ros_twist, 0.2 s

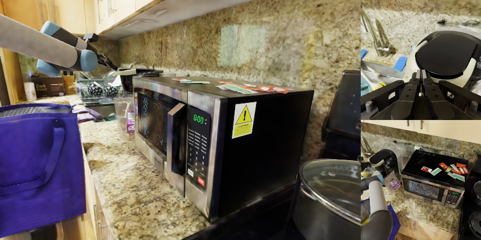R 820 472 314, 89 0 -46, 0 -100 0, 1. Camera 323 -449 349, 70 66 -28, 69 -72 3

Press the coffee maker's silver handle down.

twist: {linear: {x: 0.000, y: 0.002, z: 0.001}, angular: {x: 0.00, y: 0.00, z: 0.00}}
gripper: {position: 0.000}
